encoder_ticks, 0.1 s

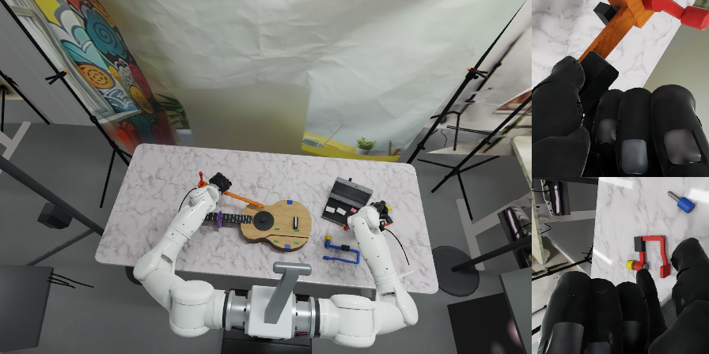R joints -78 -44 76 -104 -87 -3 73, 442 -457 179, -16 -19 -97, -86 50 5, 31, tips 15 -132 210, 29 -159 195, 12 -122 113, 25 -126 115, 25 -115 98. L joints 59 -44 -50 -87 80 -20 -26, 566 284 141, 3 20 -98, 97 -26 -2, 16, tips -9 154 187, 1 166 190, -9 130 109, -4 126 98, 9 126 85. Camera -80 13 1416, 50 3 -87, 7 -100 0
1159,1547,2913,862,1061,2011,2881,31,15,-132,210,29,-159,195,12,-122,113,25,-126,115,25,-115,98,2715,1546,1479,1057,2959,1818,1756,16,-9,154,187,1,166,190,-9,130,109,-4,126,98,9,126,85

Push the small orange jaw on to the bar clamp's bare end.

1098,1564,2904,838,1021,2040,2880,32,15,-132,210,29,-159,195,12,-122,113,25,-126,115,25,-115,98,2700,1544,1491,1038,2958,1774,1781,0,-9,154,187,1,166,190,-9,130,109,-4,126,98,9,126,85
